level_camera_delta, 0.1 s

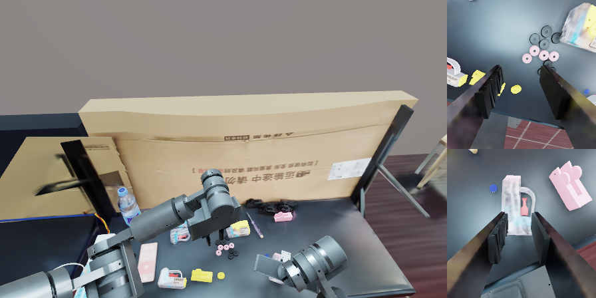R 191 741 314, 14 90 41, 94 0 -33, 25. L -26 701 401, 0 100 1, 90 -1 43, 40. Base. Camera 806, 0 61 80, 100 -1 0

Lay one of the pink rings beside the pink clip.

R500500500500500500499 L429496513501483499499 B500500500
